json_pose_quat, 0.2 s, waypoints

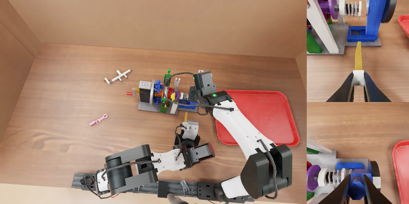R 414 -133 143, 56 -4 -83, -7 -100 0, 18. L 266 -94 69, 86 -4 -51, -4 -100 1, 14. Camera 36 57 868, 40 1 -92, 7 -100 2
{"right": {"position": [0.414, -0.133, 0.143], "rotation": [0.012, 0.955, -0.031, 0.294], "gripper": 0.018}, "left": {"position": [0.266, -0.094, 0.069], "rotation": [0.014, 0.868, -0.018, 0.497], "gripper": 0.014}}

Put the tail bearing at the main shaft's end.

{"right": {"position": [0.437, -0.121, 0.151], "rotation": [0.005, 0.947, -0.042, 0.319], "gripper": 0.004}, "left": {"position": [0.266, -0.093, 0.069], "rotation": [0.011, 0.867, -0.017, 0.497], "gripper": 0.000}}
